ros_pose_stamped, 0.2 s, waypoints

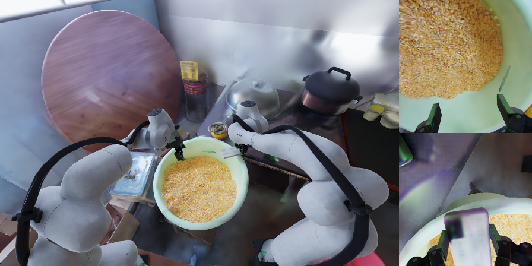R 497 -265 706, -1 -1 -100, -99 -16 1, 66. L 486 66 721, 0 -28 -96, 100 -3 1, 87. Camera -107 -1 1517, 69 -3 -73, -8 -100 -3
right_pose: {position: {x: 0.4974, y: -0.2649, z: 0.7060}, orientation: {x: 0.760, y: -0.650, z: 0.000, w: 0.005}}
right_gripper: {position: 0.0662}
left_pose: {position: {x: 0.4861, y: 0.0663, z: 0.7210}, orientation: {x: 0.709, y: 0.690, z: -0.101, w: 0.102}}
left_gripper: {position: 0.0870}

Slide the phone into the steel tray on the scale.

right_pose: {position: {x: 0.4921, y: -0.2326, z: 0.7062}, orientation: {x: 0.734, y: -0.679, z: 0.000, w: 0.005}}
right_gripper: {position: 0.0253}
left_pose: {position: {x: 0.4852, y: 0.0466, z: 0.7252}, orientation: {x: 0.706, y: 0.694, z: -0.101, w: 0.099}}
left_gripper: {position: 0.0872}
